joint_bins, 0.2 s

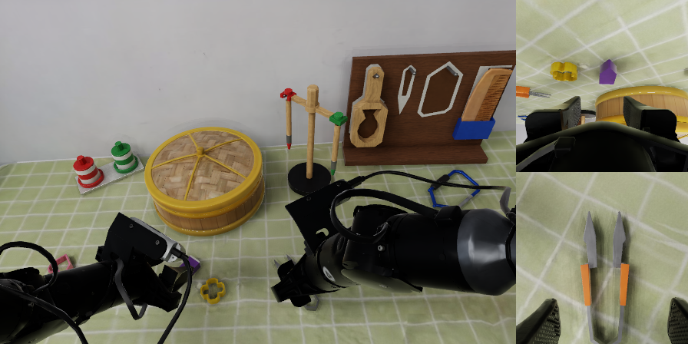R joints 49 102 -56 -28 26 48, 294 -24 63, 41 21 -89, 47 -88 0, 58. L joints -4 92 -24 52 -29 -31, 317 179 62, 61 -44 -66, 57 82 -1, 50. Camera 18 20 539, 71 4 -70, -1 -100 -7

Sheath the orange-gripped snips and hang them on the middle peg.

128 128 128 129 128 127 149 138 130 131 132 117 134 129
